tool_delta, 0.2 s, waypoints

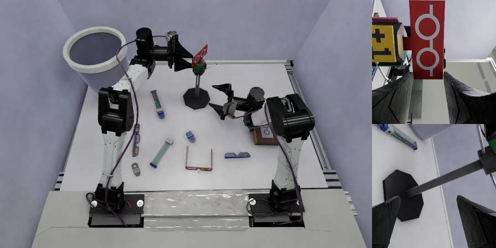R 120 741 562, -97 1 22, 11 -86 50, 85. L 18 566 605, 100 -1 -2, 0 -100 2, 43. Camera 851, 0 87 49, 100 0 0

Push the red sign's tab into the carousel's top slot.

R500500500500500500501 L501494501501499500457
